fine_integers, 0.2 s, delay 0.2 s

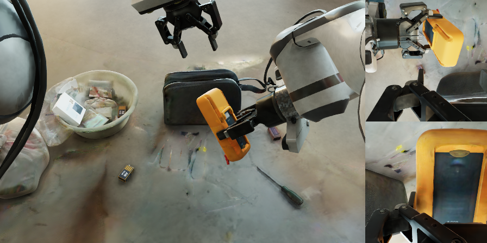R 460 -94 174, 4 73 -68, -84 40 38, 87. L 539 -15 355, -24 -41 -88, 12 89 -44, 75. Camera -74 -44 829, 64 7 -76, 11 -99 0
46037,-9376,17398,-12023,22573,9510,8670,53945,-1520,35476,-2512,-28455,6476,7456

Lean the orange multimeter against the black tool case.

48591,-10121,20299,-12243,20229,10090,4685,54675,-4181,34834,-2660,-27329,7046,7462
